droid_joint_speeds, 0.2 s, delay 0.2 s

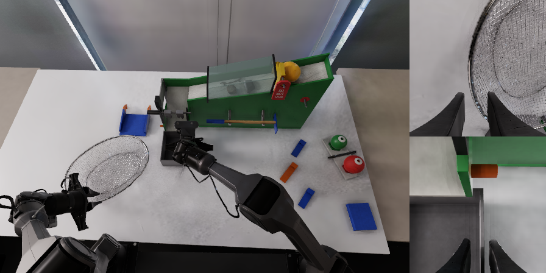R joints 57 136 -109 -29 51 68, 386 96 51, 50 2 -86, 3 -100 0, 18. L joints 55 71 -29 -28 59 -39, 156 378 107, 30 -23 -92, 91 35 21, 22. Camera 3 0 875, 46 5 -89, 6 -100 -2

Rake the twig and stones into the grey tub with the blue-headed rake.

[-0.01, -0.37, 0.41, -0.04, -0.07, 0.04, 0.82, -0.21, -0.04, -0.03, 0.10, -0.02, 0.08, 0.68]
